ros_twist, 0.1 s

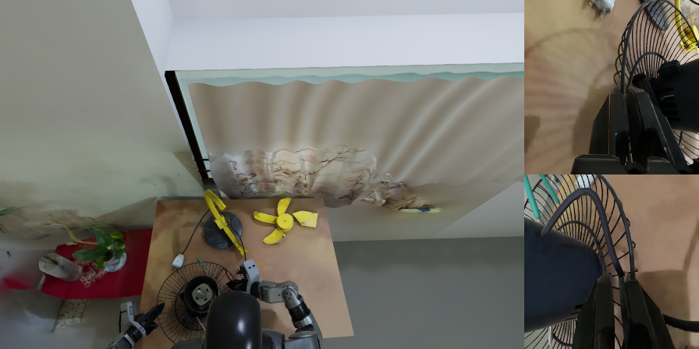R 203 59 68, 28 80 -53, 38 -60 -70, 4. L 143 285 67, 72 -50 -48, -1 -70 71, 2. Camera 15 -46 1153, 49 -1 -87, -4 -100 0

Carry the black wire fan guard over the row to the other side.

right_twist: {linear: {x: 0.003, y: 0.014, z: -0.028}, angular: {x: -0.01, y: 0.00, z: 0.05}}
right_gripper: {position: 0.000}
left_twist: {linear: {x: -0.006, y: 0.009, z: -0.032}, angular: {x: 0.00, y: 0.00, z: 0.00}}
left_gripper: {position: 0.000}
